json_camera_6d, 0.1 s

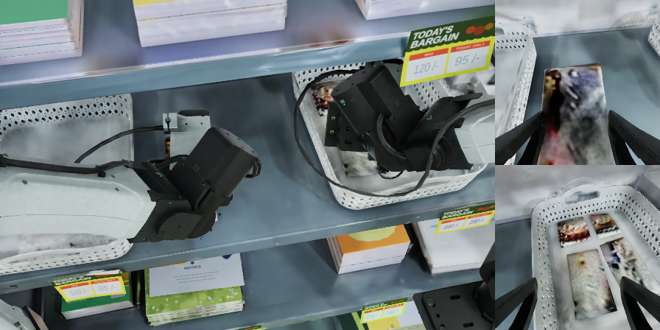R 181 -74 788, -1 -29 96, 100 5 2, 85. L -85 3 751, -11 -29 95, 99 -7 9, 66. Camera 695, 0 -62 -79
{"right": {"position": [0.181, -0.074, 0.788], "rotation": [0.050, -0.955, -0.292, 0.999, 0.045, 0.021], "gripper": 0.085}, "left": {"position": [-0.085, 0.003, 0.751], "rotation": [-0.041, -0.955, -0.292, 0.993, -0.070, 0.090], "gripper": 0.066}}

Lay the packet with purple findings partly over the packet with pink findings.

{"right": {"position": [0.191, -0.067, 0.792], "rotation": [-0.024, -0.974, -0.227, 0.995, -0.044, 0.086], "gripper": 0.086}, "left": {"position": [-0.075, 0.018, 0.773], "rotation": [-0.084, -0.968, -0.236, 0.980, -0.123, 0.156], "gripper": 0.063}}
